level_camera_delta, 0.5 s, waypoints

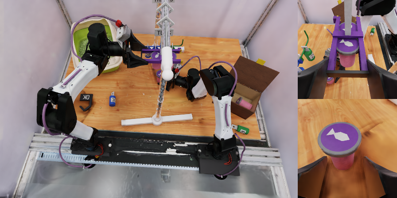R 90 900 596, -89 10 44, 45 0 90, 64. L -7 588 505, 100 0 -1, -1 0 -100, 64. Camera 921, 1 89 46, 100 -1 0

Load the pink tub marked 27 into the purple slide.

R494501502499502500500 L500500500500500500484
